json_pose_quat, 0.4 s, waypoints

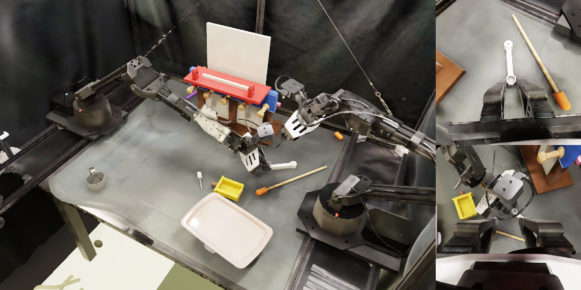R 65 -266 214, 18 54 -82, 96 -29 2, 31. L 104 -210 20, 44 -56 -70, -79 -61 -1, 19. Camera -682 -461 855, 64 36 -68, 49 -87 0
{"right": {"position": [0.065, -0.266, 0.214], "rotation": [0.171, -0.763, -0.571, -0.248], "gripper": 0.031}, "left": {"position": [0.104, -0.210, 0.020], "rotation": [0.168, 0.827, -0.408, 0.349], "gripper": 0.019}}

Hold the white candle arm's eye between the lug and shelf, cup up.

{"right": {"rotation": [0.171, -0.763, -0.572, -0.249], "gripper": 0.033}, "left": {"position": [0.066, -0.122, 0.121], "rotation": [0.134, 0.827, -0.470, 0.277], "gripper": 0.000}}
